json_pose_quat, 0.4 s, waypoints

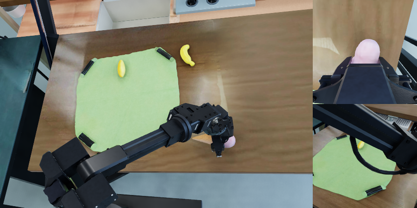R 216 -226 39, 0 0 -100, -99 -12 0, 42. Camera -1 -250 715, 40 23 -89, 10 -97 -21
{"arm": {"position": [0.216, -0.226, 0.039], "rotation": [0.001, -0.749, 0.662, -0.002], "gripper": 0.042}}

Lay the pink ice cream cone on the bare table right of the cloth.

{"arm": {"position": [0.213, -0.233, 0.018], "rotation": [-0.002, -0.741, 0.672, 0.004], "gripper": 0.037}}
